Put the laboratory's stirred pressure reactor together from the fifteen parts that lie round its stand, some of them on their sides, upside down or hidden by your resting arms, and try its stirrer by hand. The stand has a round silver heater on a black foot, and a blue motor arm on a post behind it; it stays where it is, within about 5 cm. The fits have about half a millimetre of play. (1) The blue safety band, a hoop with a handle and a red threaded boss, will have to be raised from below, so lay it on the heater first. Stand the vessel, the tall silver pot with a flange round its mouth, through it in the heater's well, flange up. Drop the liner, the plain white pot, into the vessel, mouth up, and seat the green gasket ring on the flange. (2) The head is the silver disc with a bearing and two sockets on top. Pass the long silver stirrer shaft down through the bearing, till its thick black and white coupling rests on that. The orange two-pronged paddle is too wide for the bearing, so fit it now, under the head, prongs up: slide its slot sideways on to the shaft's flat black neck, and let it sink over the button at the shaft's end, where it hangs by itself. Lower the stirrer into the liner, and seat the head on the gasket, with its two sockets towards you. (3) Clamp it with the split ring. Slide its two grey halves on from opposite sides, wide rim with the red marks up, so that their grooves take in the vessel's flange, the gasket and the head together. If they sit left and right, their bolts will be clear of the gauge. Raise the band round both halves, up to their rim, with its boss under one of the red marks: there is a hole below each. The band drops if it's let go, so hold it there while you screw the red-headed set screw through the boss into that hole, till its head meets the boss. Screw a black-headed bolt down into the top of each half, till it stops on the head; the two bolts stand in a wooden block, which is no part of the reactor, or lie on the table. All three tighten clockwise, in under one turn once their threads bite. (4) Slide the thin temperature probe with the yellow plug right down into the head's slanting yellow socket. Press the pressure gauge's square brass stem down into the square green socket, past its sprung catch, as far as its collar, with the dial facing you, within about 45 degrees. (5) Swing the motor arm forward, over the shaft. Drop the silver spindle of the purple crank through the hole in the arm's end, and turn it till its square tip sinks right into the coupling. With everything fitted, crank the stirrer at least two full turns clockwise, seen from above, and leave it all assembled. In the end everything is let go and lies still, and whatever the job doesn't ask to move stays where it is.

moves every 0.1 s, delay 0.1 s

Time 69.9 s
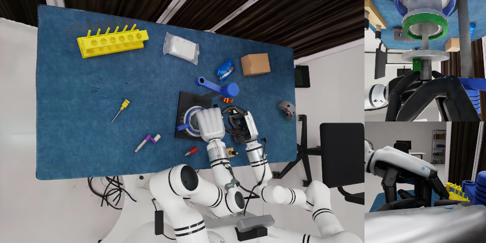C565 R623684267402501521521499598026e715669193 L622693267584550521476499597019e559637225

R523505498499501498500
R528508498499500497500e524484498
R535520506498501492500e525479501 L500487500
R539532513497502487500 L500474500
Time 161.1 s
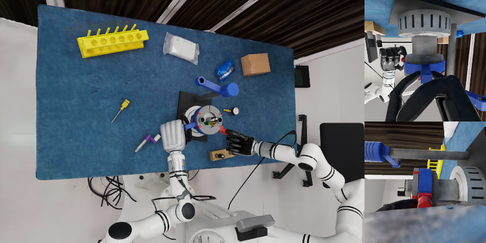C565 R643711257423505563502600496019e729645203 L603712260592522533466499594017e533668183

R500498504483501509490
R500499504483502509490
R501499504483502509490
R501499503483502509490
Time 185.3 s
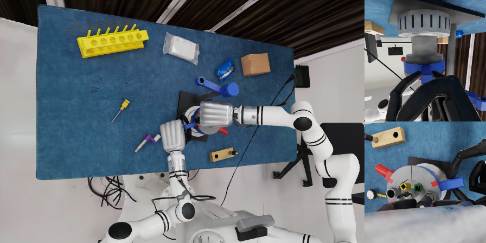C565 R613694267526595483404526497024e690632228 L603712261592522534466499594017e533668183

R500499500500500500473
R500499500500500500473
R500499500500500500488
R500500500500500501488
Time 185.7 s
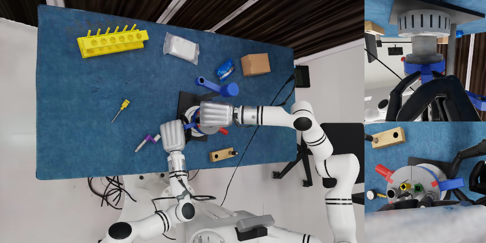C565 R613694267526595483403526497017e691633228 L603712261592522534466499594017e533668183

R500500500500500501488
R500500500500506502490
R501500500501511503490
R501500500501515502490
R500500500501517501490
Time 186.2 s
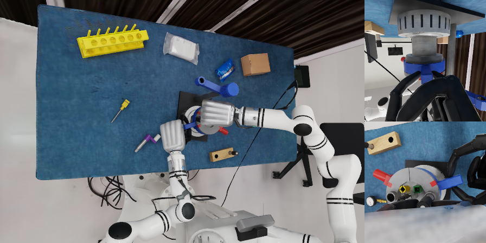C565 R613694267520595478404524512017e695633227 L603712261592522534466499594017e533668183

R500500501502517500490
R500500501502518500490
R500500500502517499490
R499500500503516499490
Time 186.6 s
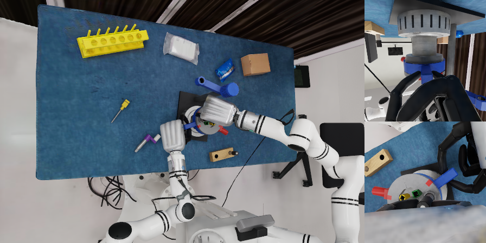C565 R613694267513595472411523540017e698630227 L603712261592522534466499594017e533668183

R499500500502517499490
R500500500502517499490
R500501500502517499490
R500501500501517499490
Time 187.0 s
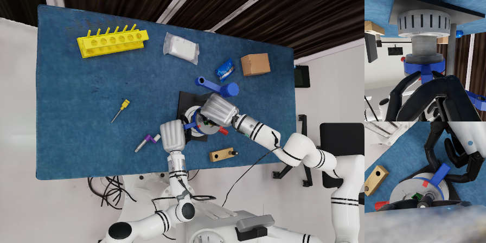C565 R613694267505596471426523563017e694629228 L603712261592522534466499594017e533668183

R500500500501518499490
R499500500501519499490
R499501500501518498490
R499501499500518499490
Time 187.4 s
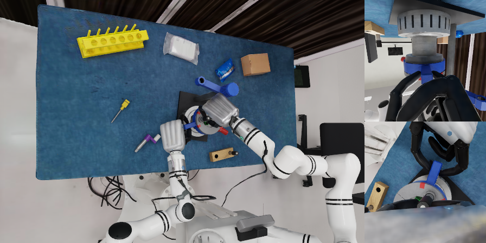C565 R613694267498596471446523581017e686631228 L603712261591522534466499594017e533668183

R500501499500519499490
R500501499500519499490
R499501499500519499490
R499501499500519500490
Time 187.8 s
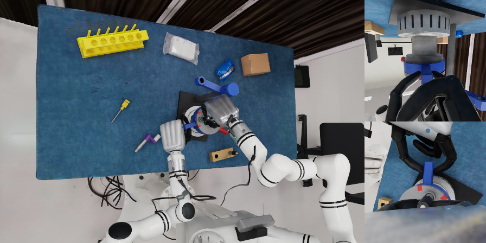C565 R613694267490596473472523593017e674631228 L603712261591522534466499594017e533668183

R499501499500519500490
R499501499500519499490
R499502499500519499490
R499502499500520500490
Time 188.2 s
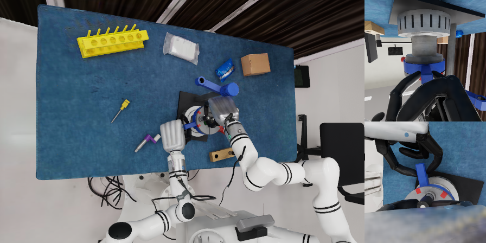C565 R613694268483596477499523597017e663631225 L603712261592522534466499594017e533668183

R500502499499520500490
R500500500500500500490
R500500500500500500490
R500500501500504501490
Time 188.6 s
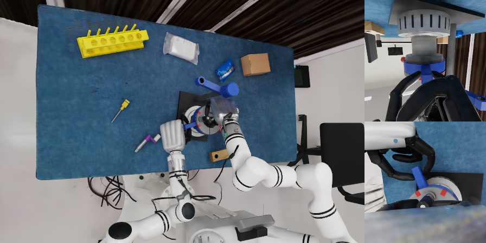C565 R613694268480596479511523597017e657631222 L603712261592522534466499594017e533668183

hold
hold
hold
R500500500500500500523
R500500500500500500523
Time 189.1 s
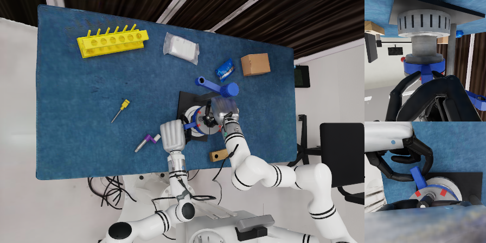C565 R613694268479596480513523596017e656631222 L603712261592522534466499594017e533668183

R500500500500500500515
R500500500500500500505
hold
hold
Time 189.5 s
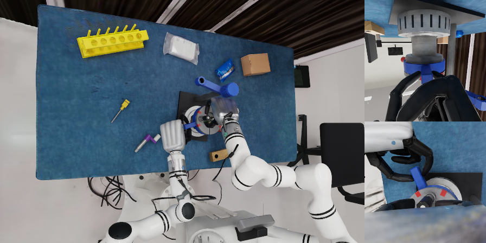C565 R613694268479596480513523596029e657630222 L603712261592522534466499594017e533668183

hold
R503494500
R506487500
R511482501501498500500
R513480500502495500500
R515484499505487500500
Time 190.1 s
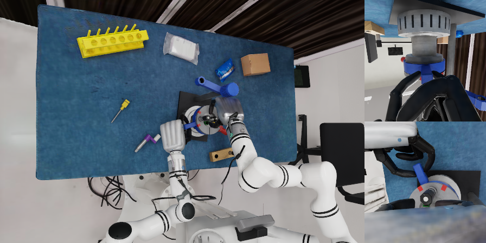C565 R616688268480596480509522597029e663629225 L603712261592522534466499594017e533668183

R516489498508480501500
R518494497509475501500
R518495497510473501500
R518495496510472501500
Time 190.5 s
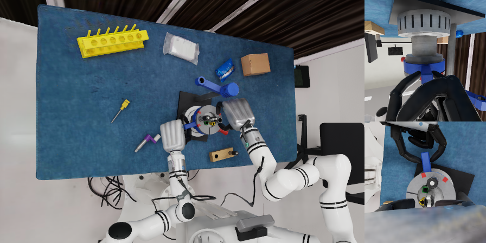C565 R621684267483598487475509597029e683630227 L603712261592522534466499594017e533668183

R519496496510472501500
R519496496510473501500
R519497496510473501500
R518496496510474501500e568501463
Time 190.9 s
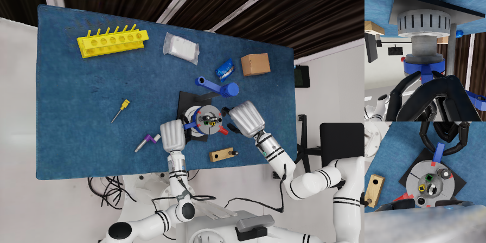C565 R627682265486599495438495579029e710631222 L603712261592522534466499594017e533668183

R519497496509475501500e560496458
R519500493507478501500
R521505492506481500500
R527518483502490499500
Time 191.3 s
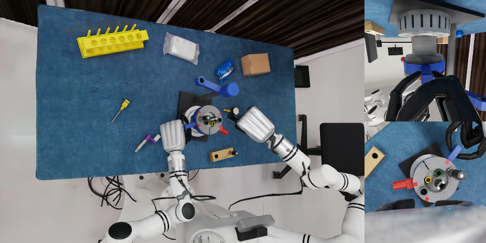C565 R634682263485599503416486553029e731631207 L603712261592522534466499594017e533668183

R533529476498498498500
R535537469495502498500
R535539466494504498500
R534540465494505498500
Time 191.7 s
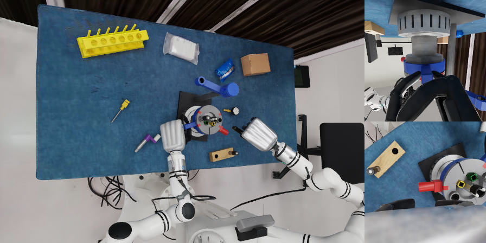C565 R648695252488599499416491554029e740634192 L603712261592522534466499594017e533668183

R533539466494504498500
R531535469494504498500
R528532473495504498500
R522526478496503499500
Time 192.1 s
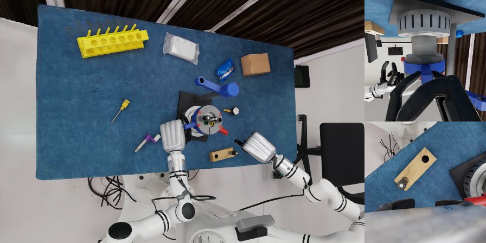C565 R661709241491599493419497558029e744639176 L603712261592522534466499594017e533668183

R518521482496503499500
R512513488498502499500
R507508492
R503504496
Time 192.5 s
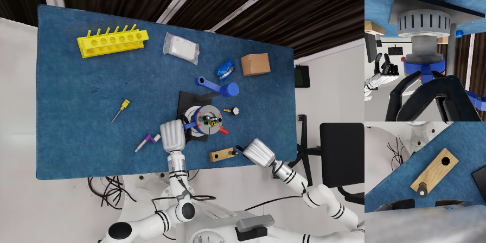C565 R666714236492599491420499560029e745641168 L603712261592522534466499594017e533668183

R502503498
hold
hold
hold
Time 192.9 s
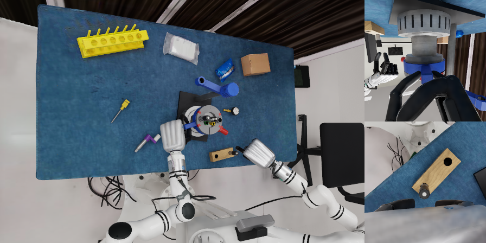C565 R666715236492599490420499560029e744642166 L603712261592522534466499594017e533668183

R500509498
R499515498
R499515497
R499508498
R499507498499500500500
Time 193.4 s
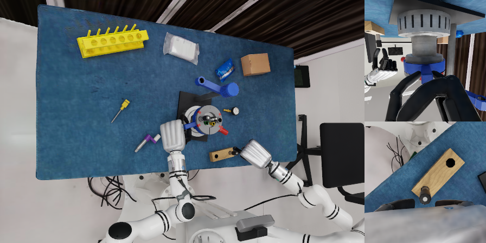C565 R666720235492599490420500560029e743645165 L603712261592522534466499594017e533668183

R499508499
R499508499
R499507499
R499508498
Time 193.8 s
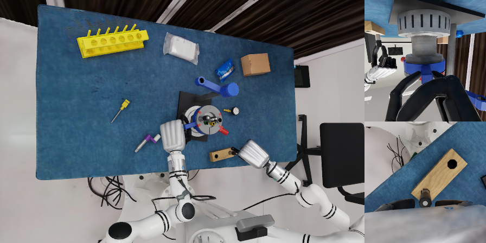C565 R666722235492599490420500560029e742647165 L603712261592522534466499594017e533668183

R500508498
R500506499
R500503500
hold
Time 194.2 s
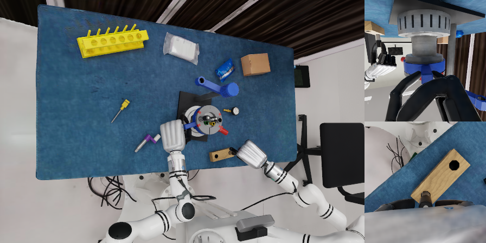C565 R666725234492599490420500560029e742648164 L603712261592522534466499594017e533668183

hold
hold
R500500499500500500468
R500500499500500500468
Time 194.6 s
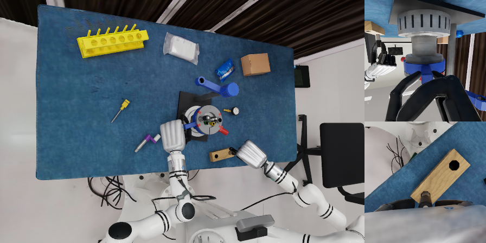C565 R666725234492599490420500560018e742648164 L603712261592522534466499594017e533668183

R500500500499500500487
R500500500499500500487
R500500500500500500487
R500492500
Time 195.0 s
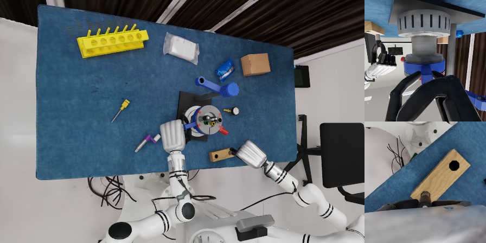C565 R666725234492599489420500560018e742647165 L603712261592522534466499594017e533668183

R500484500
R500475501
R500471501
R500481501
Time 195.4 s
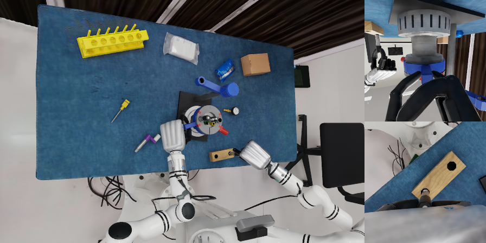C565 R666716234492599489420500561018e744643166 L603712261592522534466499594017e533668183

R501493502
R501499501
hold
hold
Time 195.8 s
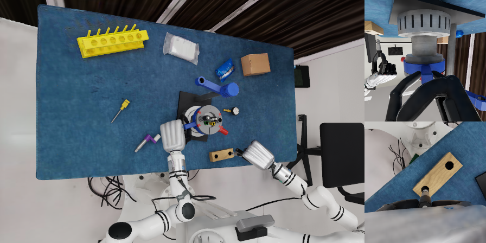C565 R666715234492599489420500560018e745639169 L603712261592522534466499594017e533668183

R493489507500497500490
R486478513500493500490
R479466520502488500490
R476460523502485499490
R472459527502482499490
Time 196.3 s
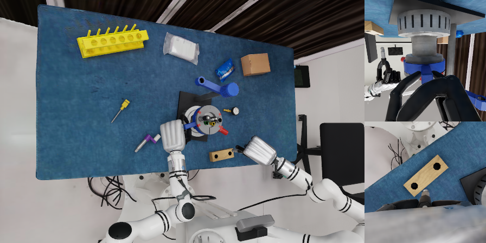C565 R658703240493599487413500549018e743628184 L603712261592522534466499594017e533668183

R471459531503480499490
R470462533503477499490
R468465534503475499490
R470470535502474499490
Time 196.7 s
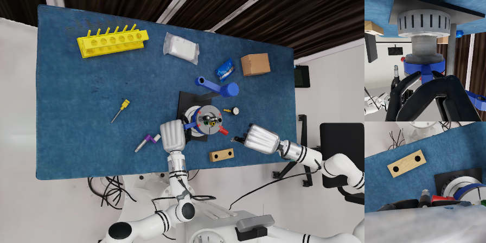C565 R644688252496599488402499519018e732611205 L603712261592522534466499594017e533668183

R471474534502474499490
R476486529502477499490
R480496524502480499490
R487505516500484499490
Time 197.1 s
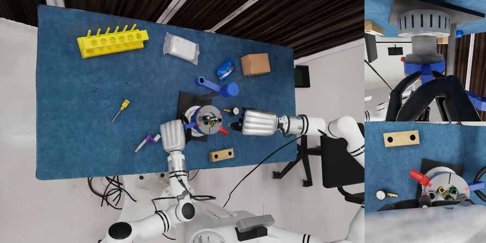C565 R635681264501600491401500487018e716609219 L603712261592522534466499594017e533668183

R490508511500489500490
R495512505500494500490
R497513501
R499510500
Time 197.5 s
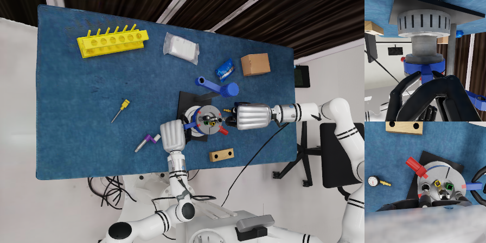C565 R632685267502600491403500477018e706615225 L603712261592522534466499594017e533668183

R500507500
R500504500
R500502500
R501501500
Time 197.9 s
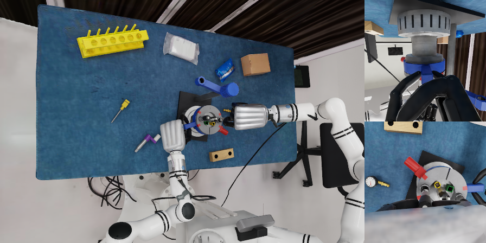C565 R632686267502600491403500477018e705617226 L603712261592522534466499594017e533668183

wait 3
R501501499499500500490
R501502499498500500490
R500505499
R499507500
